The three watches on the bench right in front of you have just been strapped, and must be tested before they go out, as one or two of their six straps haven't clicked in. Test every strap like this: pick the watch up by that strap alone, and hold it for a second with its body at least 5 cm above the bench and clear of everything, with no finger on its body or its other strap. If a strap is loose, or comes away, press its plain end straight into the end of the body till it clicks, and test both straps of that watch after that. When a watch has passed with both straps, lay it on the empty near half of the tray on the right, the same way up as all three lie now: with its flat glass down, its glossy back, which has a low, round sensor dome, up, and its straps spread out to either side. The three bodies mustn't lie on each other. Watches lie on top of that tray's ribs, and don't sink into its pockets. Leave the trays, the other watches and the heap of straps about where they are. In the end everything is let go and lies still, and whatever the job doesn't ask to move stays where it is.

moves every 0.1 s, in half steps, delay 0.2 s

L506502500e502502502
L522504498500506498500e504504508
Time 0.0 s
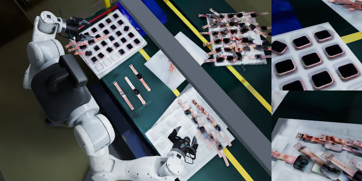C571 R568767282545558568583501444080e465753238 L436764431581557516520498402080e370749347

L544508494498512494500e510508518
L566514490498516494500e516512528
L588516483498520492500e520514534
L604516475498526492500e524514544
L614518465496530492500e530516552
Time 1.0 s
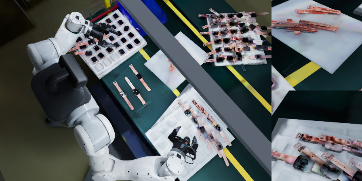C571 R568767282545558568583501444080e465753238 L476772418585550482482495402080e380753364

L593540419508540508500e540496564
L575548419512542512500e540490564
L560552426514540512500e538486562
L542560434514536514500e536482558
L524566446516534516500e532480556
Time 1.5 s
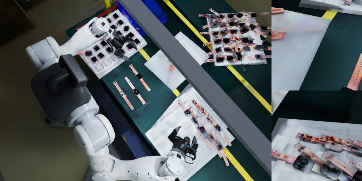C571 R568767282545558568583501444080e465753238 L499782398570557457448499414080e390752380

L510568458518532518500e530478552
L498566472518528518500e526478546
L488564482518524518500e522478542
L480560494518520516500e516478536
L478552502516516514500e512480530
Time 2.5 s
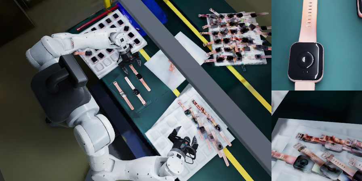C571 R568767282545558568583501444080e465753238 L498810386533582453419500442080e401744399

hold
hold
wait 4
R500500500500500500460 L502502502500500500460
R500500500500500500460 L504506504500500500460
R500500500500500500474 L506506502500500500474
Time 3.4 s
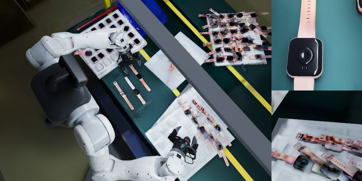C571 R568767282545558568583501444073e465753238 L498811387533582454418500442073e401743399

R500500500500500500493e498492484 L506506500500500500493
Re496490480 L506506500
R498504498 L506506500
L506504500
L506504500
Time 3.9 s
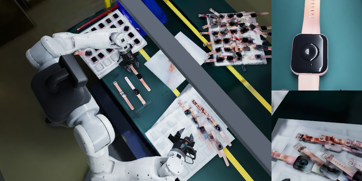C571 R568767282545558568583501444041e464752237 L499812388533583454419500442041e402743399

L506506500
L506506500
Re498492486 L506506500
Re498492486 L506506500
L506506500
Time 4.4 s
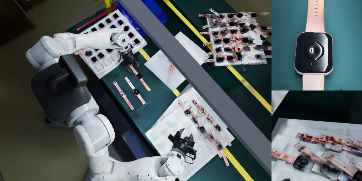C571 R568767282545557568583501444041e464751236 L500813388533583454419500442041e404744399

L504502498
hold
hold
hold
L502504496
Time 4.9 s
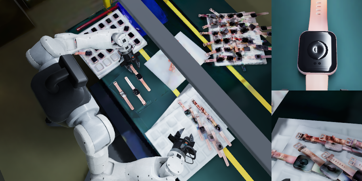C571 R568767282545558568583501445041e464751235 L501814388533583454419500442041e405744399

L502506496
L500508496
L500510498
L500510498
L500510498
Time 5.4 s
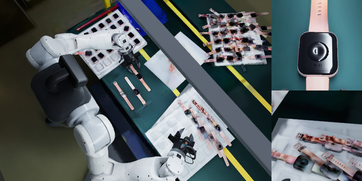C571 R568767282545558568583501444041e464751234 L501815388533582454419500442041e405744398

L500508498
L500506498
L500508498
L500508500
L498508500
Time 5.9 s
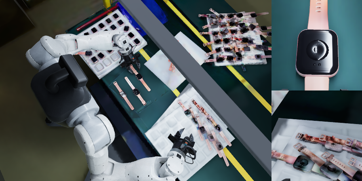C571 R568767282545558568583501444041e464751234 L501817388533582454419500442041e406745398

L500508500
L500508498
L500506498
hold
hold
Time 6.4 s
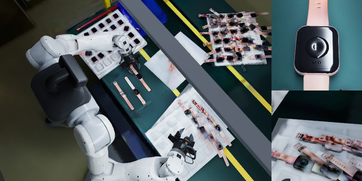C571 R568767282545558568583501444041e464751234 L501819388533582454419500442041e406745397

hold
hold
L498502500500498500460
L498502500500498500460
L498502500500500502474
L498502500500500502483
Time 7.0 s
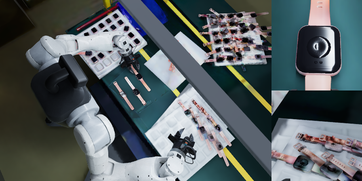C571 R568767282545558568583501444041e464751234 L501819388533582454419501442022e406745397

L498502500500500500483
L498500500500500500483
L498488500
L498476500
L502468500
L504466502
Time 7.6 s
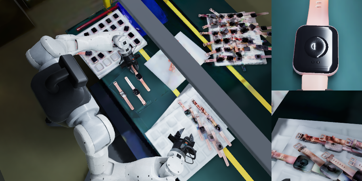C571 R568767282545558568583501444041e464751234 L501817387532583454419499442018e405745398

L504466502
L504466502
L506464502
L506464502
L506464502
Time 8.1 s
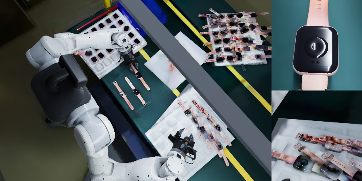C571 R568767282545558568583501444041e464751234 L500811387532583454419499442018e404744399

L504464504
L504462504
L506464504e496482520
L506478502e498486516
L504490504
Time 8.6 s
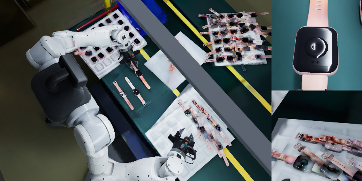C571 R568767282545558568583501444041e464751234 L500804387532583454419499441018e403742401

L504494500
L504494500
L504496502
L504496502
L502496502
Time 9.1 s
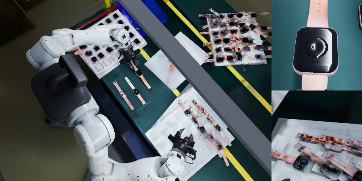C571 R568767282545558568583501444041e464751234 L501802387532583454419499442018e403740403

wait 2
R500500508500498500500e502500500
R498502530502492500500e512502504
R496502560504484500500e524504508
R493500588504476500500e536506512
R489498610502470498500e546506516
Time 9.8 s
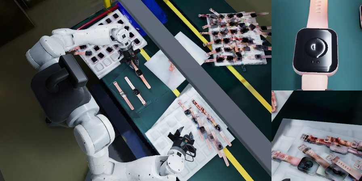C571 R567768286542557570585502448041e466751235 L501802388533583454419500442018e403740403

R483498624502464498500e554504520
R471498634502460498500e562502522
R463498634498458496500e566498524
R453502630496454494500e570494526
R447506622492452492500e572490526
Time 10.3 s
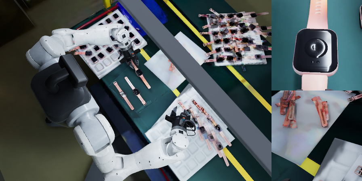C571 R560770317518557580597503476041e478751239 L501802388533583454419500442018e403740403

R441512606488454492500e572484526
R439516590486454492500e570480524
R440524568484456490500e568476522
R448528550482460490500e562474520
R454532530480464490500e558472518
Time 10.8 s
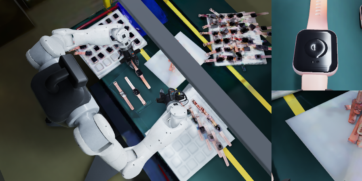C571 R543776345486565575598500519041e494748245 L501802388533583454419500442018e403740403

R464534516480468488500e552472516
R474536504480472490500e544472512
R482532496482478492500e538474510
R492524490486482492500e530478506
R496518490490486492500e522484504
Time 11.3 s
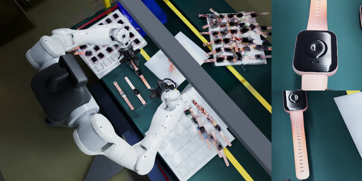C571 R530787350470578555588500547041e507742249 L501802388533583454419500442018e403740403

R502510494494494496500e514490504
R504500498e506496502
R504498500
hold
hold
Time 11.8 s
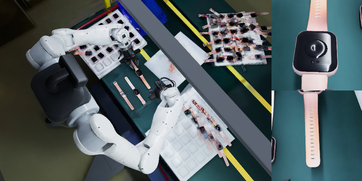C571 R529791348469582548584500554041e510739249 L501802388533583454419500442018e403740403

hold
hold
hold
hold
hold
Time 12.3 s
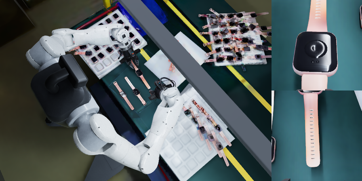C571 R529791348469582548584500554041e511739249 L501802388533583454419500442018e403741402

L502528502e506510490
L502582502e514526472
L496600494e516530466
L492560490e508518480
L496518494
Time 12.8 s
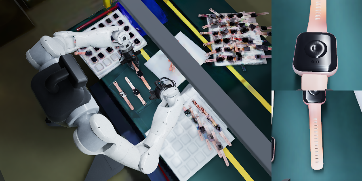C571 R529790348469582548584500554041e511739249 L502811388534583455419502442017e404743400

L498504498
L498504498
L498504498
L498504498
hold
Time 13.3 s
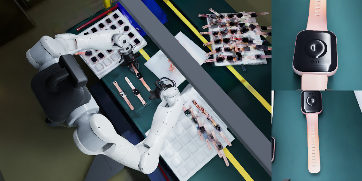C571 R529790348469582548584500554041e511739249 L501815388533583454419500442017e405744398

L500504500
L500506500
L500506500
L500506500
L500508500
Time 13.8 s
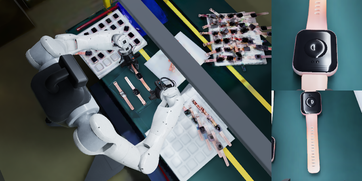C571 R529790348469582548584500554041e511739249 L501816388533583454419500442017e405745398

L500508500
L500508498
L500508498
L500508500
L500506500
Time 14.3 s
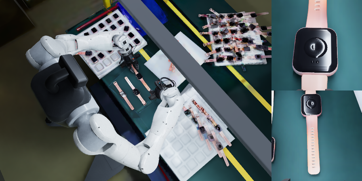C571 R529790348469582548584500554041e511739249 L501818388533583454419500442017e406745397

hold
hold
hold
hold
R494514514e498508512
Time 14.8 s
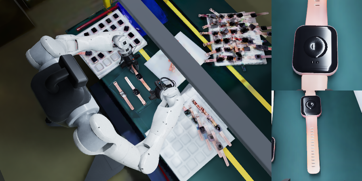C571 R529790348469582548584500554041e510740251 L501819387533583454419500442017e406745397

R476554546e488526540
R447594584500502502500e474544570
R419608607e463550590
R411594603500496502500e461544588
R428558574e470528564
R464520538e486510528
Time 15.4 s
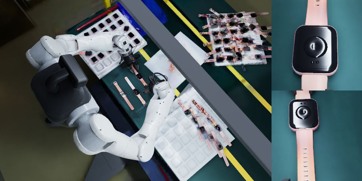C571 R518812366471583547585500553041e506747263 L501819387533583454419500442017e406745397

R492502510
hold
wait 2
R498504500 L500500500500500500523
R496508502 L500500500500500500523
R496510502 L500500500500500500518
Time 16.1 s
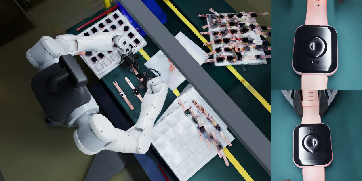C571 R513814371469583547584500554041e503750269 L501819387533583454419500442019e406745397

R494510502500502500500
R496510500
R494510500
R496510502
R494508502
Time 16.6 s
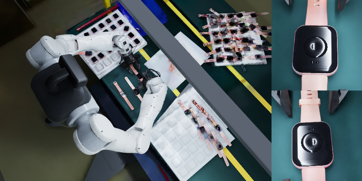C571 R513816371470583548585500553041e502750269 L501819387533583454419500442039e406745397

R496508500 L500496500
R496510498 L500494500
R498510498 L500492500
R496510500 L498490502
R496510500 L498490502
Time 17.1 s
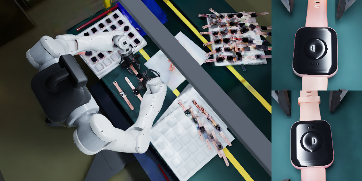C571 R513818372470583548585500553041e502750270 L501819387533583454419500442039e406745397

R496510500 L498490502
R498508498 L498494500
R498506498
R498504500
hold
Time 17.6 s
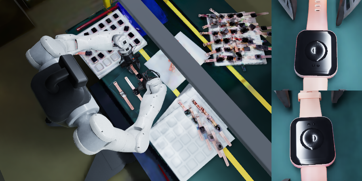C571 R513819372470583548585500553041e501751270 L501817387533583454419500442039e405745398

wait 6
R498502498500502500460 L500488500
R498502498500502500460 L500476500
R500502498500500500473 L502470502
R502502498500500500483 L502472502
R502502496500500500483 L502476502
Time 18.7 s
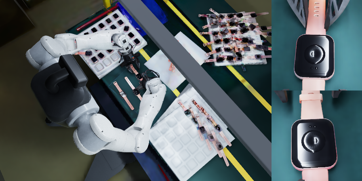C571 R512819372470582548585500553017e501751270 L501814387533583454419500442039e405744398

R502502496498500500483 L498480500
R502502496 L494482500
L492484500
L492486500
L496492500
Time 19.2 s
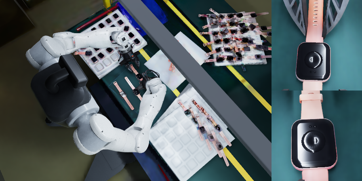C571 R512819372470582548585500553017e501751270 L500808387533583454419500442039e403743400

R502490498 L490488498
R502480498 L484480498e480484516
R500472502 L482478498e478480518
R500466508 L482480500
R500468508 L486482498
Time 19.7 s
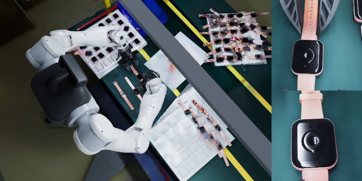C571 R512818370470583546585501553017e501751270 L497804387533582454419500441039e399741402

R500476510 L492490500
R500486508 L498496500
R500488508
R498488508
R498488508
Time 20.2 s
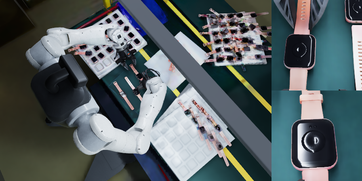C571 R512815371470584546585501553017e502750269 L495801387533583454419500442039e396739403

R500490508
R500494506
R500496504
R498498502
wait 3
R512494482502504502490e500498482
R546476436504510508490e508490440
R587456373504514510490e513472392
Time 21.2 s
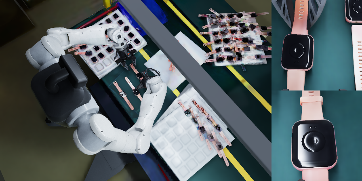C571 R512813371470582548585500553017e503749266 L495801387533583454419500442039e396739403

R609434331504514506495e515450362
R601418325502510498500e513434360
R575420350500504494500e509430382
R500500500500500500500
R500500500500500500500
